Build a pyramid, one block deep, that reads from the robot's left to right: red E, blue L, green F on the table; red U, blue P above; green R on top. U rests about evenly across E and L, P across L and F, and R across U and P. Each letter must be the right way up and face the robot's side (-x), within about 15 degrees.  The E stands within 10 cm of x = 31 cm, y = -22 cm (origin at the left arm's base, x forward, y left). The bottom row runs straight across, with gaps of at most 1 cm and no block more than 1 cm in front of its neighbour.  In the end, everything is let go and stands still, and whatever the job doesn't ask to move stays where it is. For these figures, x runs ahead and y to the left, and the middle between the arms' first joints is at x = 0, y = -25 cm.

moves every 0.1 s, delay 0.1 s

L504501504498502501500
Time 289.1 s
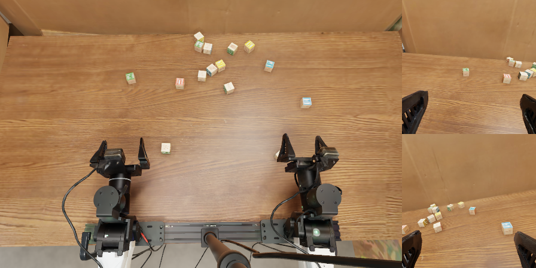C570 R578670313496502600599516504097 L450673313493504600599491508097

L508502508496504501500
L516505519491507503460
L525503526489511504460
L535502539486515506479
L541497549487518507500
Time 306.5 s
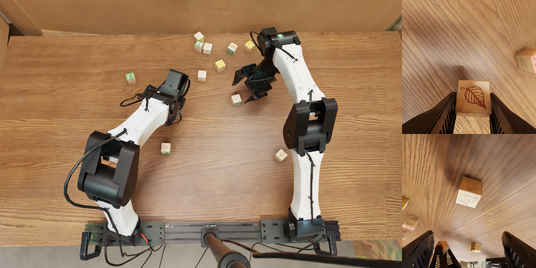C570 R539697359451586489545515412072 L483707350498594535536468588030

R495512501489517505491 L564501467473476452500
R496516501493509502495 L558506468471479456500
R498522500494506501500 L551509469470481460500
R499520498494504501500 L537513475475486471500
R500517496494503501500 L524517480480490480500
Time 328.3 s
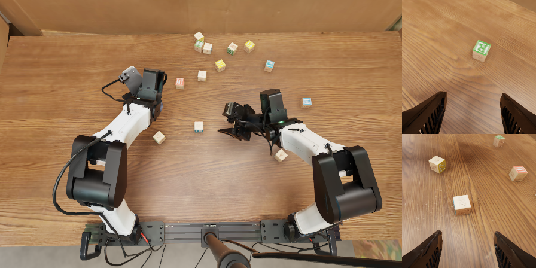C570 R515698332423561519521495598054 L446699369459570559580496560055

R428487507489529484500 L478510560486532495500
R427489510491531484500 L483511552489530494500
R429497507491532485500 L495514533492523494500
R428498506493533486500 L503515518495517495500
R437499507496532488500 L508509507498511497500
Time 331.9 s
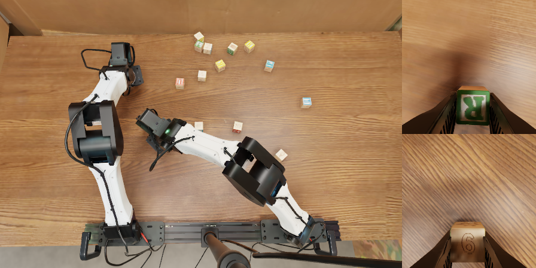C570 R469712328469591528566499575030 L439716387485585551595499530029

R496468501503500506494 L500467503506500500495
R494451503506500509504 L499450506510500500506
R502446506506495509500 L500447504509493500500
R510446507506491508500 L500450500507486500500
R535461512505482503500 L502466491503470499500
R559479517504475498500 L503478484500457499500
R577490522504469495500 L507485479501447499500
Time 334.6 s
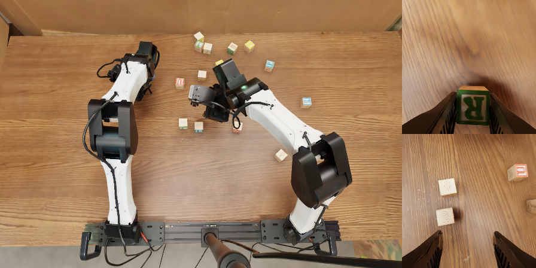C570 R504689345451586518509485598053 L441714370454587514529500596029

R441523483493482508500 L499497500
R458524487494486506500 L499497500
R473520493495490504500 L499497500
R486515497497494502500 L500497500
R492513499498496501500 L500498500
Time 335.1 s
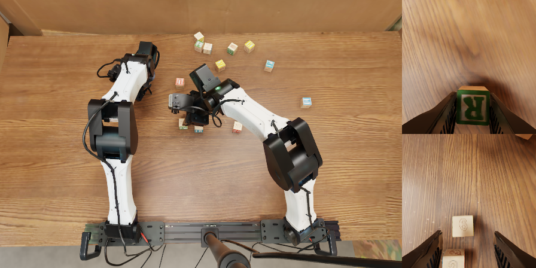C570 R490701342447585502495494600053 L440714370453587514529500596029

R494506498499497501500 L500498500
R494501498500497501500 L500498500
R494497499501498502500 L500498500
R494496498501498502500 L500498500
R495497497 L500498500
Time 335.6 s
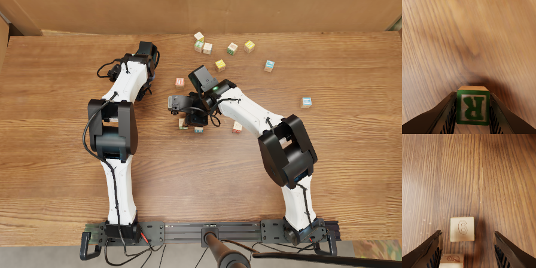C570 R489703342447585501494495600053 L440714370453587514529500596029

R495497497 L500498500
R496497497
R496497498 L500498500
R498498499
R499498500 L500498500
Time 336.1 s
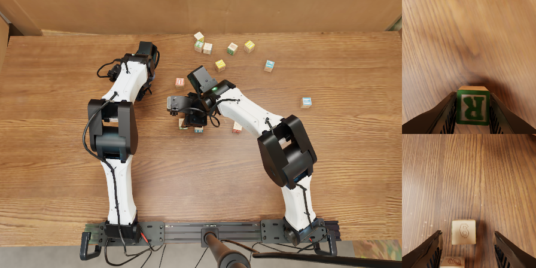C570 R488703342447585500492495600053 L440714370453587514529500596029

hold
hold
hold
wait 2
R500504500499500499500 L500496499501496501490
R500509501 L500492499503492502490
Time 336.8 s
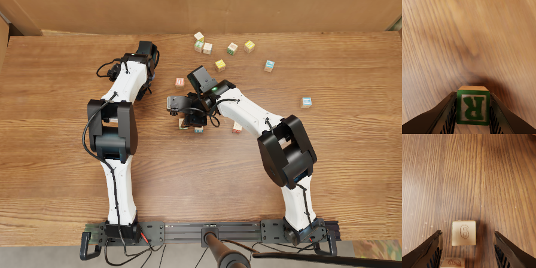C570 R488703342446584500492494600053 L440713370453587514529500596029

R502519501498499497500 L500496500504491503504
R504531500497499495500 L501501504506491503500
R505532499497499495500 L502507504503493502490
R505527500497500495500 L501512502501495501490
R505517500499501496494 L501512503500497500504
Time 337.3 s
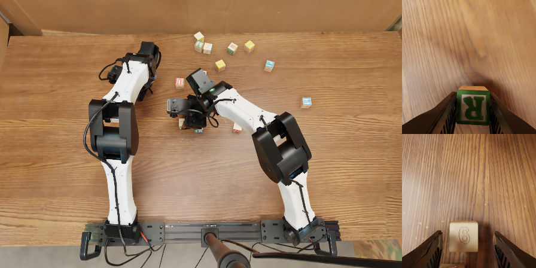C570 R488710341449586497490498600052 L440712369449585513520497598029

R504511501499501497494 L501513501
R504509501500501497490 L501513501
R504509501500501497493 L501513501498500500490
R504509501500501497490 L501513501
R504509501499501497493 L501514501498500501504
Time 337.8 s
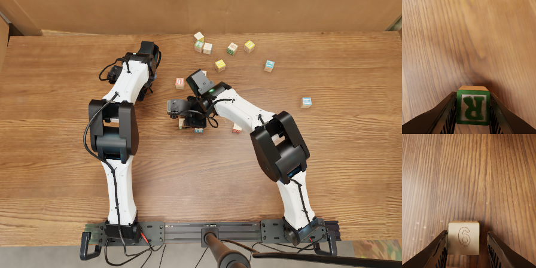C570 R488710342449586497490497600038 L440712369449585512519497598029

R504508500499501498483 L501513501
R503506500500500498486 L501512500
R501495502501500500491 L501507501499500500490
R500486503503500502491 L501502501
R499469505506500504491 L501499502501500500504
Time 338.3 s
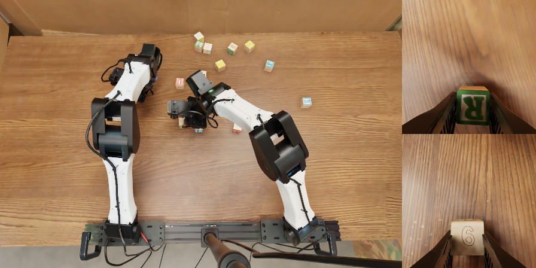C570 R489712342450587497491498600030 L440715369449585510519499598029

R497453507509501506490
R509449506510502507490 L500500501500500500490
R521449504510503507490
R548464499506505503490 L500500500500500500504
R571481498501506500490
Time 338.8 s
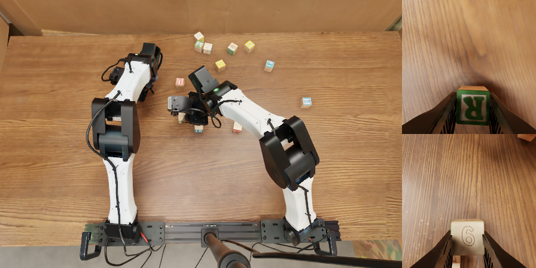C570 R492700342446584506492489599030 L440715369449585511519499598029

R572497499499505498490 L500501499500500500490
R561506497498503499490
R532509492498499500490 L500501499500500500504
R512509488498497501490
R501501490499497502490 L500501498499500500490
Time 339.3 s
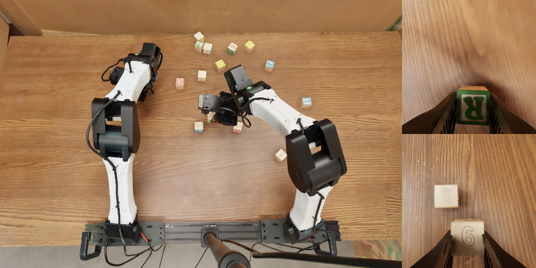C570 R514704344451587507499491600030 L440715370449585511519498598029

R500499491499498503490 L500501498
R500498492499498503490 L500501498499500500504
R500498491498499503490 L500501498
R500498492498499502490 L500501498499500500490
R500498492498499502490 L500501498
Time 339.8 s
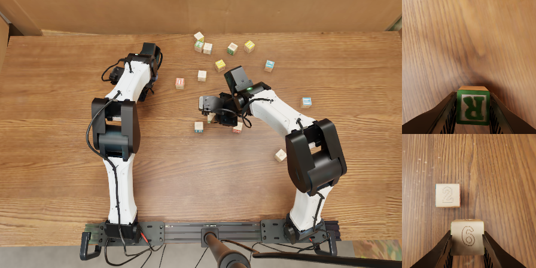C570 R514705343451587506498491600030 L440715370449585511519498598029

R500496494 L499501498499500500504
R500496495 L500501499
R500494498 L500501499500500500490
R500494500
R501494501 L500501499500500500504
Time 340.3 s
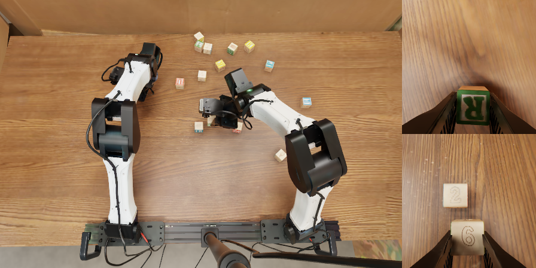C570 R514705341449586504497493600030 L440715370449585511519498598029

R501496501 L499501498
L500501499500500500490
hold
L500498501501500500504
L500498501
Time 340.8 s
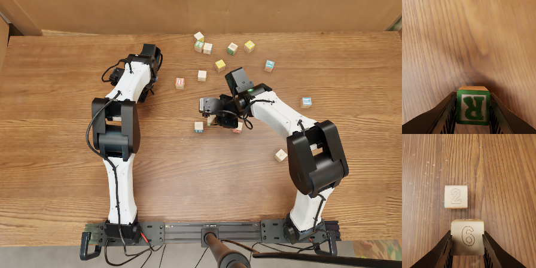C570 R514704341449586505497493600030 L440716369449585510519499598029

L500498501501500500490
L500498502
L500498501500500500504
L500498501
L500498501500500500490
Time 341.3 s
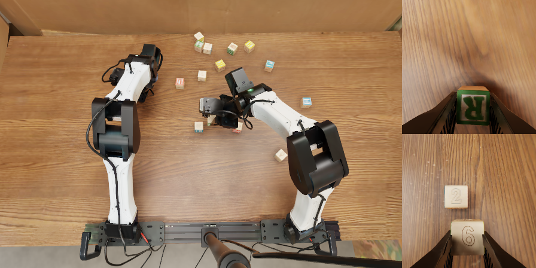C570 R514704341449586505497493600030 L440716369449585511519499598029

L500498502
L500498501500500500504
L500498502
L500498503501500500490
R497505499499499500490 L500498503
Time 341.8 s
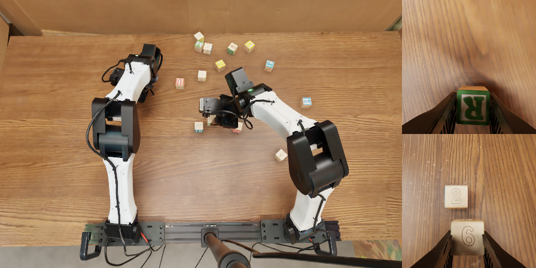C570 R514704341449586505497493600030 L440716369449585511519499598029

R495509496 L500498502501500500504
R494515495497498499490
R493520492496498498490 L500500500500500500490
R492524490495497498490
R492527490494497498490 L500500500500500500504
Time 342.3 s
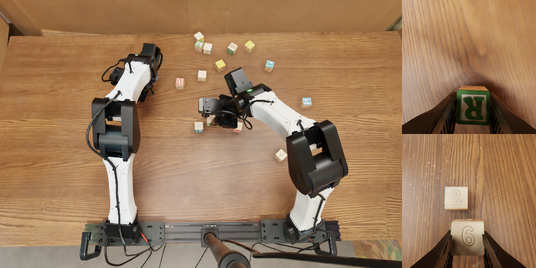C570 R513705340449586503495494600030 L440715369449585511519498598029

R494526492495498498490 L500500500
R495523493496498498490 L500500500500500500490
R496518494496499499490
R497517494496499499490 L500500500500500500504
R497516494497499499490
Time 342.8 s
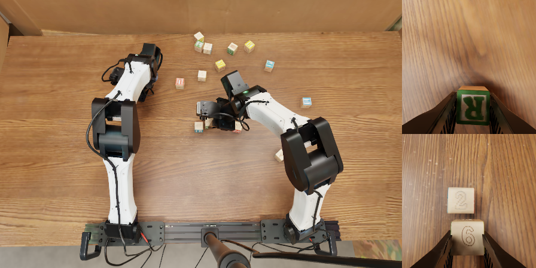C570 R512708340450587502495495600030 L440715369449585511519498598029

R497515494497499499490 L500500500500500500490
R497515494496499499490
R498516493496499499490 L500500500500500500504
R498513494497499499490
R498508496 L500500500500500500490
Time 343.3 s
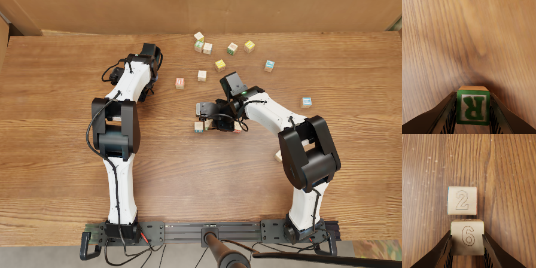C570 R511711339451587500494497600030 L440715369449585511519498598029

R499504497
R500503498 L500500500500500500504
R501502498
R501501499 L500500500500500500490
hold
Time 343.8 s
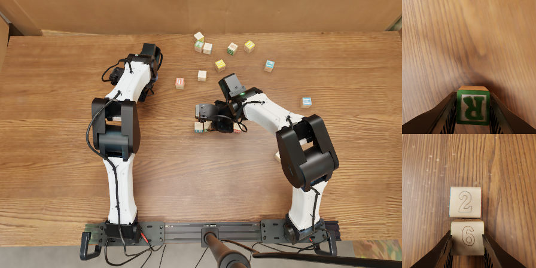C570 R511712338451587499493498600030 L440715369449585511519498598029

L500500500500500500504
hold
R500500500500500500540 L500500500500500500540
R500500500500500500540 L500499500500500500540
R500500500500500500526 L500499501500500500525
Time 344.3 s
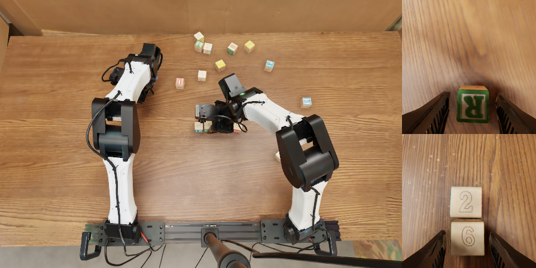C570 R511712338451587499493498600069 L440715369449585511519498598068

L500499501500500500505
R499492502502500501500 L500491501502500500500
R499485504503500502500 L500484502504500500500
R497468506508500504500 L500466505508500499500
R496451509512500506500 L501448507512500499500
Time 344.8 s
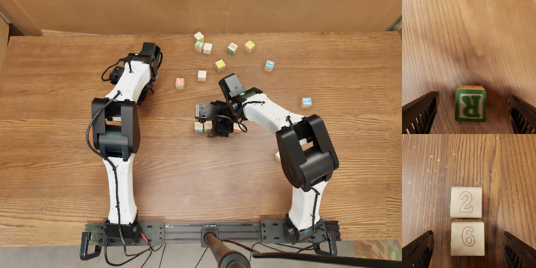C570 R511711338450587499493498600072 L440714370449585512519497598072

R500445514513506506500 L506442507514508497500
R503447517513511506500 L511447504513516496500
R520463530509526505482 L528465494508533495491
R538476542505538503482 L544482485502546495491
R554484554502549503491 L559492478499557496495
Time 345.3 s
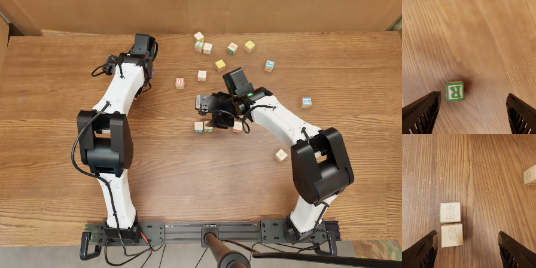C570 R512697346445581519510483598054 L446697373458582539538477590064

R563486562502555503500 L565494476500562497500
R566485563503558505500 L568494475502564497500
R567485563503559506500 L569495474504565497500
R569488562503560507500 L570495473506565497500
R570491563504560507500 L572496471508565496500
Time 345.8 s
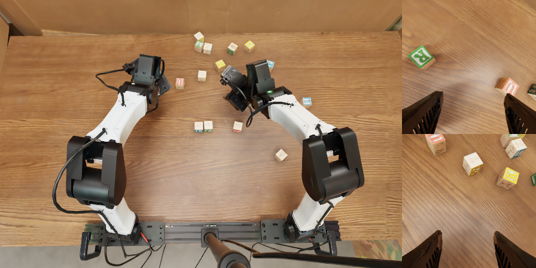C570 R535695368465577554569483570054 L470695366499580560586470541063

R571493565505560507500 L573494470511565495500
R572489568508561508500 L574493469513566494500
R573486568512561509500 L574492466516566493500
R574486567514560509500 L574490464518566492500
R566494556512552510500 L574492462520565491500
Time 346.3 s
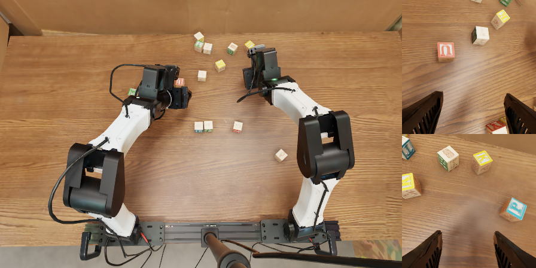C570 R558700390501573569599490510054 L495694357547570554588465468063

R557499546511544511500 L573495461521564490500
R541502529508531508500 L572500460521563489500
R528501518505520505500 L570496462524563488500
R518493511505512502500 L568490464527561485500
R515486510505509500500 L566488464529560482500
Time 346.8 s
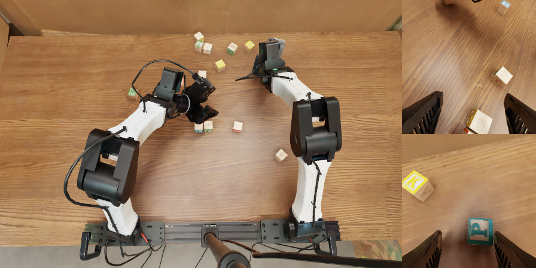C570 R569707398517571568597499476054 L521696344581556518538473411063

R515482510505507499500 L554493468526553483500
R515482510505507498500 L543496473524547483500
R514482510505506498500 L528507483519532488500
R514483510505506498500 L519518491515521492500
R513486508504505498500 L512521493509512496500
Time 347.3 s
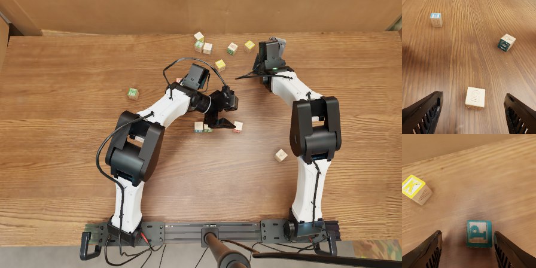C570 R570705399519570569596500473054 L536701336586549486488493401063

R509492504502503498500 L509520495505508498500
R505496502 L507510497504505498500
L505502499503504497500
L505497499502504496500
L504497499502503495500
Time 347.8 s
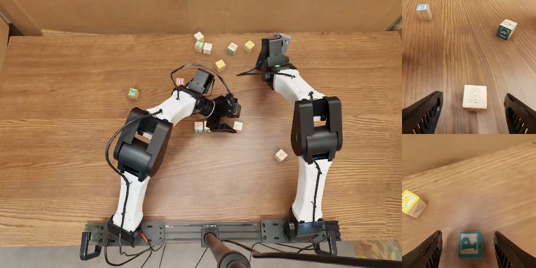C570 R572703400522568570595499470054 L537706336585551484484496401063

L503498497501503496500
L503499496500503496500
L502500495499503496500
L502500495499502497500
L502499496499502498500
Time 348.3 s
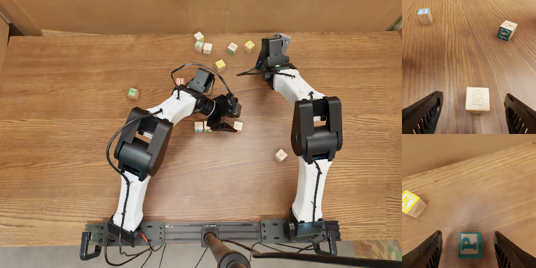C570 R572703400522568570595499470054 L538706336585549483482497402063

L501499497
L500500498
hold
hold
hold
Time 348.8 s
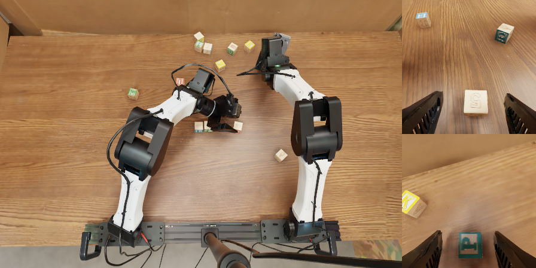C570 R573703400522568570595499470054 L538706335586548482481497402063

hold
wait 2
L501504500
L502509500501500502500
L503519499501500504500
L504527500502500506500
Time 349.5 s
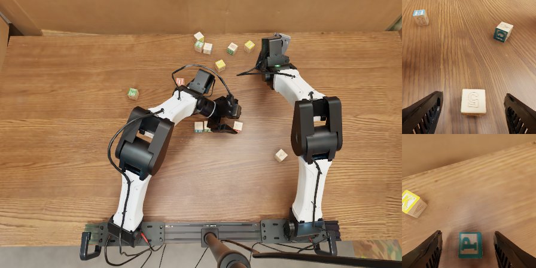C570 R572703400522568570596499470054 L539708334585548481480496402063

R500506499 L503526501502500506500
R500511499499501500500 L501521502503499506500
R500522497496501500500 L500511505504499504493
R500531496495501500500 L500505505504499502493
R500527497496501501500 L499503504503499502489
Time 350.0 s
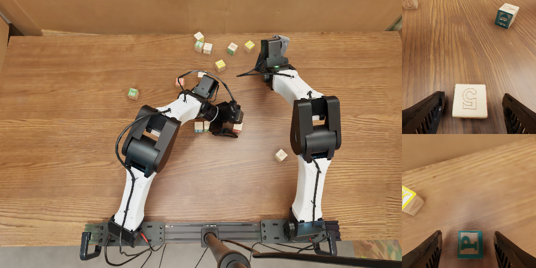C570 R572708400522570568596498471054 L539715333583553480480495402057

R500520497497501501500 L499503504502499501492
R499508499499501501493 L499503503502499501490
R499502500500501501493 L500503503502499501493
R499500501501501501490 L499503502501499501489
R499501500501501501493 L499503500500500501492
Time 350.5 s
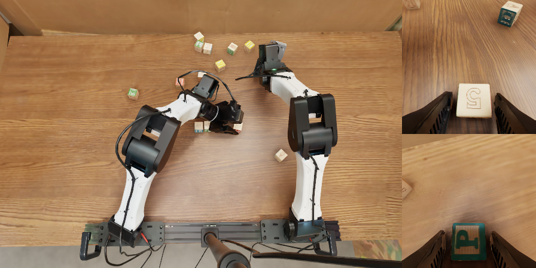C570 R572713399522572565596497471044 L539715334582554482481497402039

R499501500501501501490 L499502500500500501483
R500502500501501501493 L499502500500500501486
R499502500501501501483 L500492501502500500492
R500503499500501501486 L501484503504500498492
R500496499501500501492 L503467506507500497492
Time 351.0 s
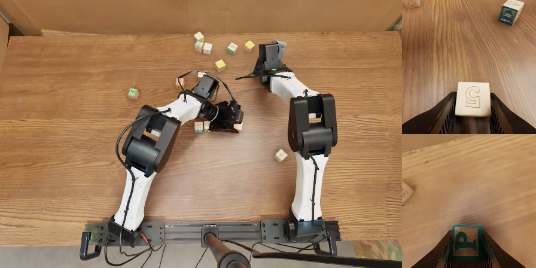C570 R572712400522572566595498470029 L539716334582554482481497402030

R500487501502500501493 L504450508511500495490
R500470503505500501493 L490447509511497495490
R500452505509500501490 L477450507510495495490
R497446499510501501490 L451464504506492497490
R495441493510502501490 L429477506503488499490
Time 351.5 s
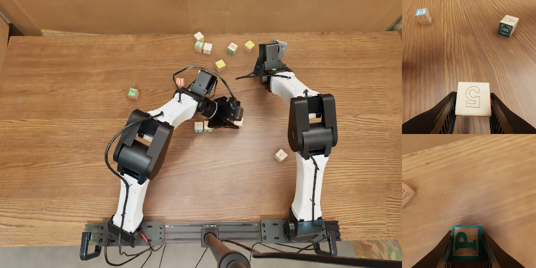C570 R572709400522570568595499470029 L535705336584553489484505401030

R489453470508504501490 L416481506502485499490
R482470450504505501490 L415479503503485499490
R473485433501506500490 L424479500504487498490
R470489428501506500490 L432480499506489498490
R473488426502508500490 L455490497504493497490
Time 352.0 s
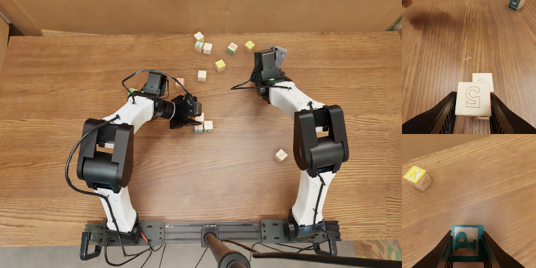C570 R564703381523570567594501467029 L500704339583556508508502400030

R477486426503509501490 L475498495503497497490
R479488426504509501490 L493504493501501497490
R481492425505509501490 L502508493499503497490
R482500427504509500490 L503506495499502497490
R485506430504509500490 L503503496499501497490
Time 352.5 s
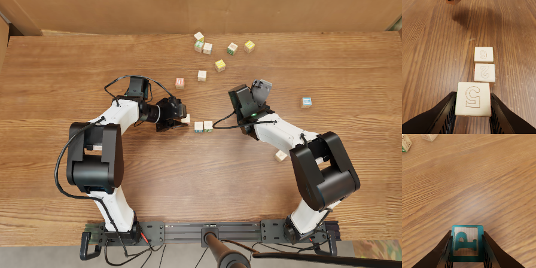C570 R551704350526571565593500463029 L494708338582556510510502401030

R493514450503508500490 L502497497
R501519467501508500490 L501496497
R507515483500507499490 L501497496
R507515489499505497490 L501496496
R507510491499503497490 L501496497
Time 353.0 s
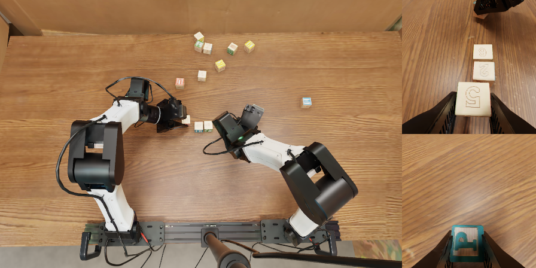C570 R547712337529573562590501456029 L494708337583555509510502401030

R507505492500501497490 L501496499
R506502493500500497490 L501496500
R506502492500500496490 L501497500
R506502492499500496490 L500497500
R506502492499500496490 L499498501
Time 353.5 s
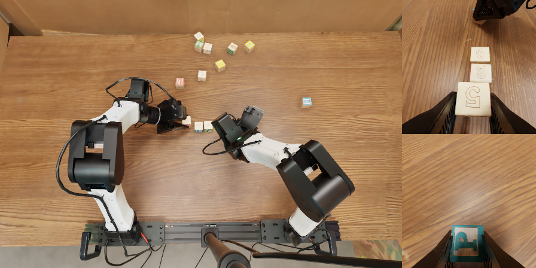C570 R547712337530572562590501456029 L494708337584554509510501400030

R505502493 L500498501
R504502495 L500498501
R503502496 L500498501
R501501497 L499498501
R501501498 L500498501
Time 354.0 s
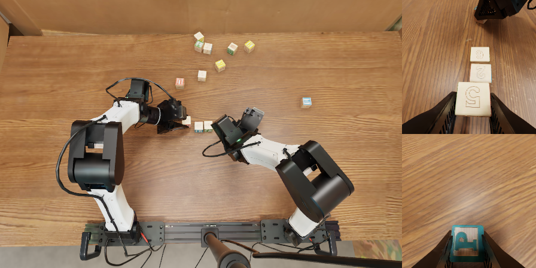C570 R548712336533571563589498455029 L494708337584554509510501400030

R500501498 L500498501
L500498500
L500498501
hold
hold
hold
